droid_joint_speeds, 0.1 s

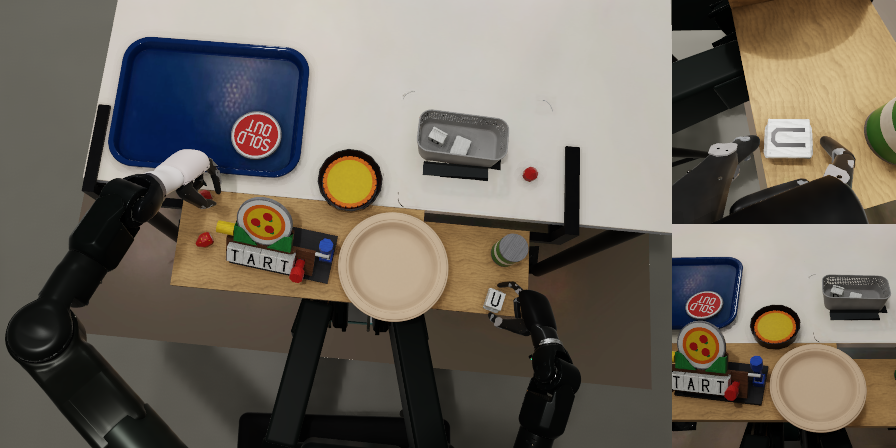R joints -2 -14 -16 -6 -47 6 44, 374 -272 -56, 14 59 -79, 97 -25 -1, 58, tips -1 90 185, 1 159 181, -8 100 123, -30 101 120, -51 110 120. L joints -72 64 -80 20 -15 -3 -29, 498 314 136, -27 -48 -83, 96 -8 -27, 21, tips 12 111 183, 12 148 184, 14 106 127, 37 110 123, 59 116 121. Camera 226 54 1233, 22 2 -98, 9 -100 0

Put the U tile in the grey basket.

[0.00, 0.00, -0.01, 0.02, 0.02, -0.04, -0.03, 0.67, 0.002, 0.038, -0.009, 0.000, -0.091, 0.000, 0.000, 0.000, 0.000, 0.000, 0.000, 0.000, 0.000, 0.000, 0.000, 0.00, 0.00, 0.00, 0.00, 0.00, 0.00, 0.00, 0.66, 0.000, 0.000, 0.000, 0.000, 0.000, 0.000, 0.000, 0.000, 0.000, 0.000, 0.000, 0.000, 0.000, 0.000, 0.000]
